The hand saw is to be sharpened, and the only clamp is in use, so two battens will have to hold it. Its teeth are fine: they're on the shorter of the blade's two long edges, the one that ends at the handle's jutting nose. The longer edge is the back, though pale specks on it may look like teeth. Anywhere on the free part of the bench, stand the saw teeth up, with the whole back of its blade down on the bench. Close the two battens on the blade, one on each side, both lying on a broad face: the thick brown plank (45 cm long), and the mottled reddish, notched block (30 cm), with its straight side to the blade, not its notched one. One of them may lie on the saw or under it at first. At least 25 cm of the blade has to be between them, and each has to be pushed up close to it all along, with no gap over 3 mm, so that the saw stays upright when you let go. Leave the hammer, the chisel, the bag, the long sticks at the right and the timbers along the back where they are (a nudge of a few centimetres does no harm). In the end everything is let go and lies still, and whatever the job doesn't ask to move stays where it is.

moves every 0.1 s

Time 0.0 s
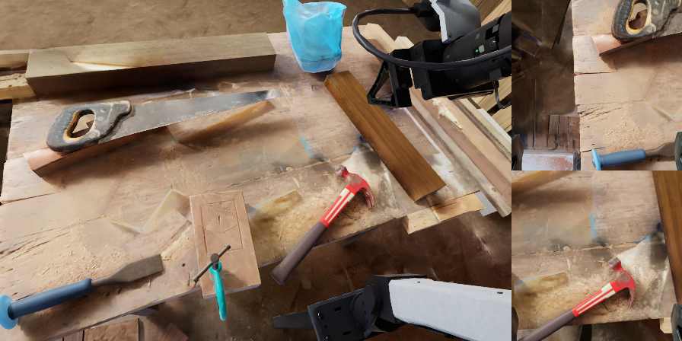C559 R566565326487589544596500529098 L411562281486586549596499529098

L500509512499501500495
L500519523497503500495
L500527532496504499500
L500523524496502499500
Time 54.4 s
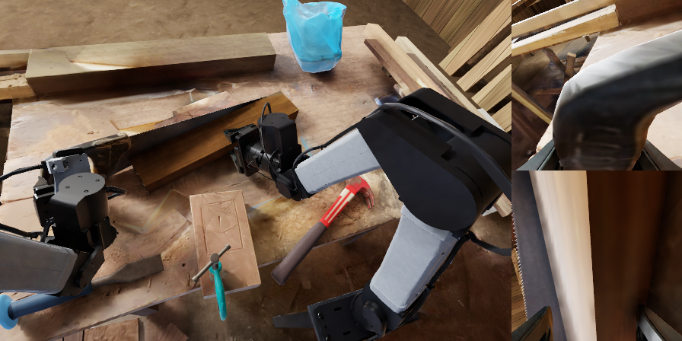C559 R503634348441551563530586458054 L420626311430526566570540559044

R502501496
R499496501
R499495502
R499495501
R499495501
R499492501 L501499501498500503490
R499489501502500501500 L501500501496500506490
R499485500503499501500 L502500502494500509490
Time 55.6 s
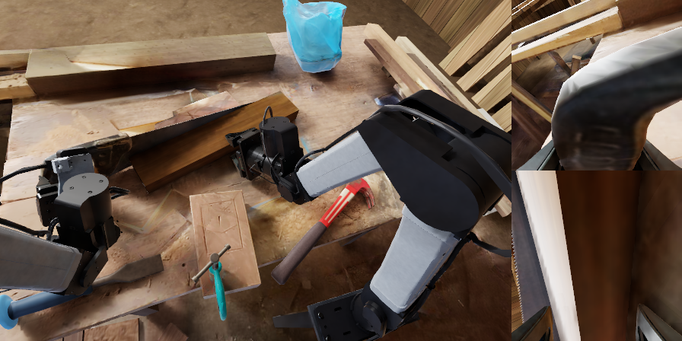C559 R505636346442552562530585457054 L420626311428524565568543559044

R498475502506499502500 L501501502493501508490
R497477502505499502500 L501501502493501508490
R497480502505499502500 L502501502493501507490
R497481502505499501500 L502501502493502507490
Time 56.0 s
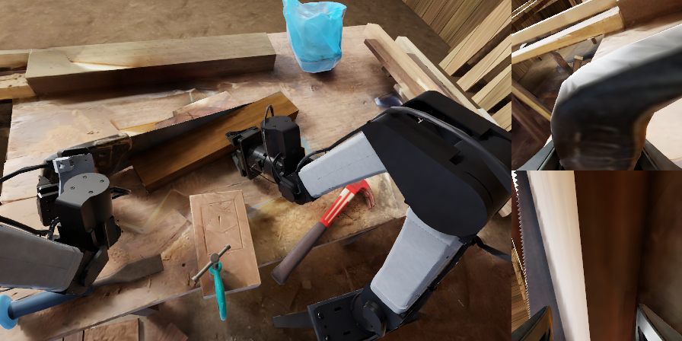C559 R505634346441551563530586458054 L420626311427523565567545559044

R497481502505499501500 L502501502493502506490
R497481502505499502500 L502501501496502502490
R497481502505499502500 L501500501500502497490
R497481502504499502500 L502500501500502497490
R497480503505499502500 L502500501500502498490
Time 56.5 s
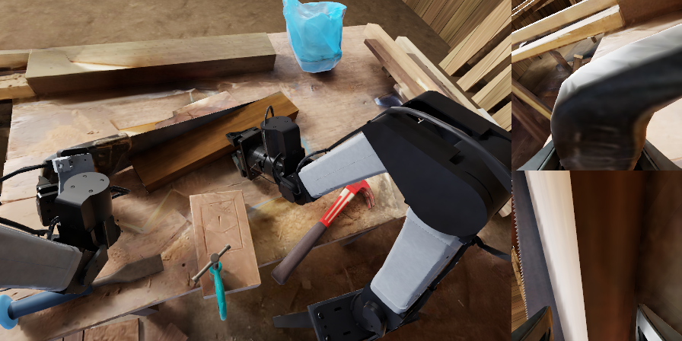C559 R505635346441551563530586458054 L420626311427524564567544559044

R497480503505499502500 L502500502
R497480503505499502500 L502500501
R497480503505499502500 L502499502
R497480503505499502500 L502500502
R497480503505499502500 L502500502
R497484502504499501500 L502499502
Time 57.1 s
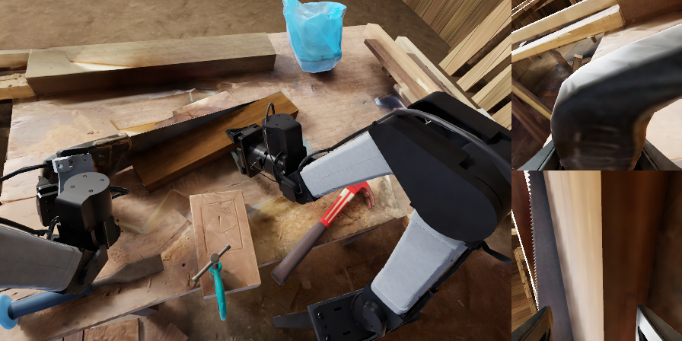C559 R505631346440549564529587460054 L420626311427524564567544559044

R498491501 L502499502
R499497500 L502499502
R499498500 L502499502
R499498500 L502499502
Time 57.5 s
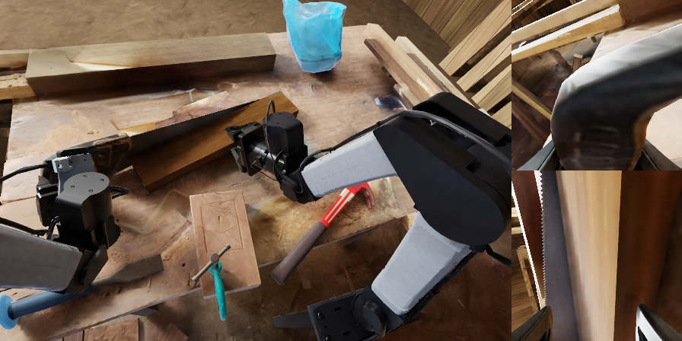C559 R504630346440548564529588461054 L420626311428524564567544559044

R499498500 L502499501
R498498500 L501499501
R498498500
R499498501
R499498501
R498498501 L501499501
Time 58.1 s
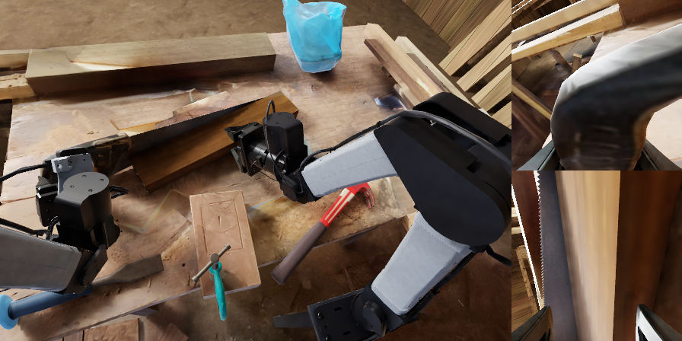C559 R504630346440548564529588461054 L420626311428525564568544559044

R498498501 L502499501
R498498501 L502499501500501500525
R499498501 L502499501500501500524
R498498501 L502498501501501500521
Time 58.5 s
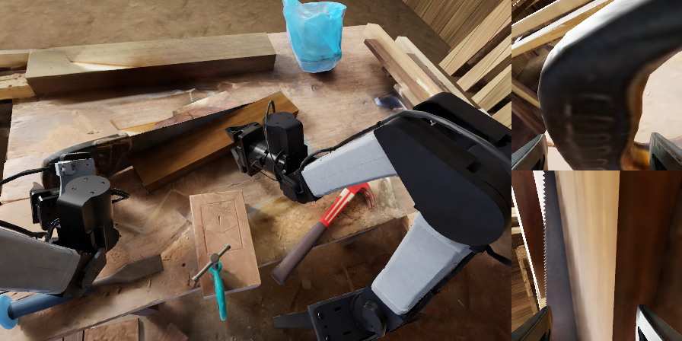C559 R504630346440548564529588461054 L420629309429528564569548555066

R498498501 L501489507506500499500
R498498501 L501489507506499499500
R499498501 L501488507507499499500
R498498501 L501488507507499499500
R498498501 L501488507507499499500
R498497501 L509483499507499498500
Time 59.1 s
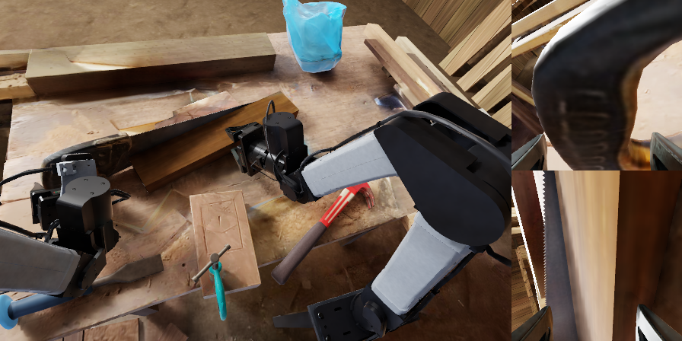C559 R504630346440548564529588461054 L420629309429529565569549553067

R498497501 L517479491507498498500
R498497501 L520470486507497495500
R498497501 L520461488509496492500
R498497501 L515444497514494484500
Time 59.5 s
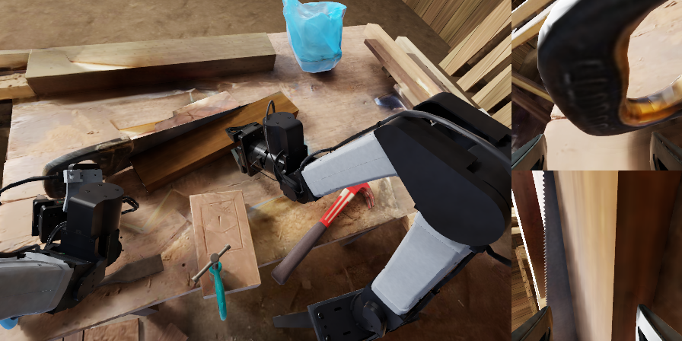C559 R505630346440548564529587461054 L425629302430537561570556545067

R498497501 L514436504516492479500
R498497501 L514428515519491473500
R498497501 L514425521521492470500
R498497501 L510429522519493468510
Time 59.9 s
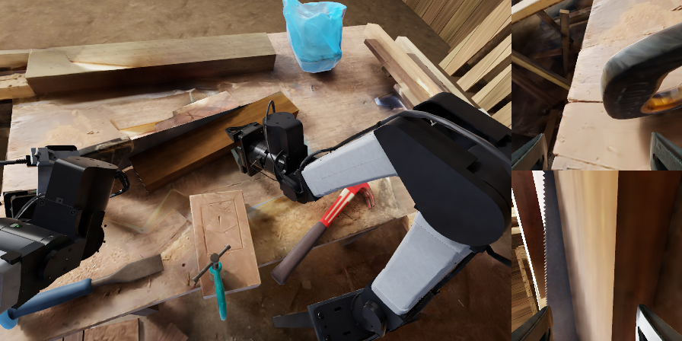C559 R505630346440548564529587461054 L426615298434555552575545548070

R498497501 L504432521516493468510
R499497501 L500434521514493468516
R499498501 L498435521513494469512
R499498501 L497435520512495470516
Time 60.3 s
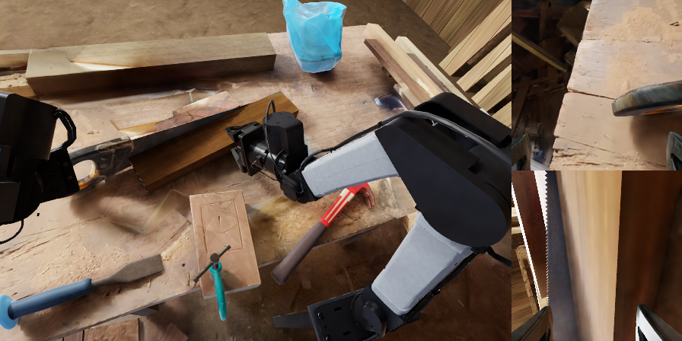C559 R505630346440548564529588461054 L423601298448573544580525554090

R499499501 L497435519511496471511
R499499501 L501449520513498479505
R499499501 L505465521513499487500
R499499501 L507480516510500494500
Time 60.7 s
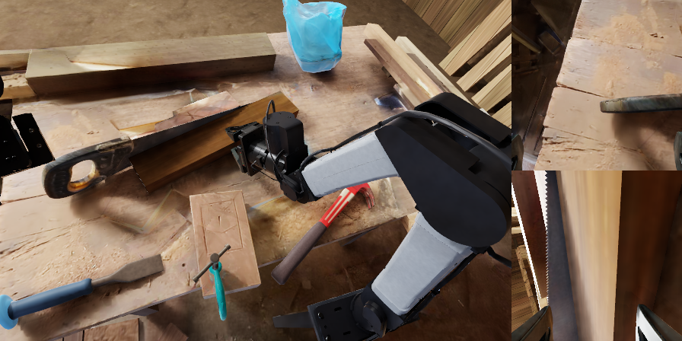C559 R505630346440548564529588461054 L422592299462581545582507557098

R499499501 L503480515510498497500
L500478515510497499500
L500477514510497499500
R499499501 L499477514510497500500
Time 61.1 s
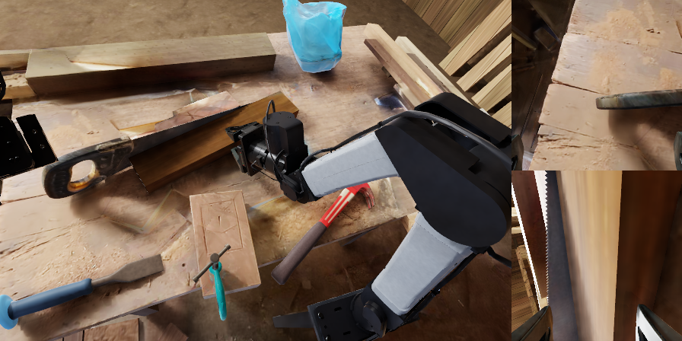C559 R505630346440548564529588461054 L423593299464582544582506556098

L499476515511497500500
L499476515511497500500
L499476515511497500500
L499476515511497500500
L499476515511498500500
L499476515511498500500
L500500500500500500500
hold
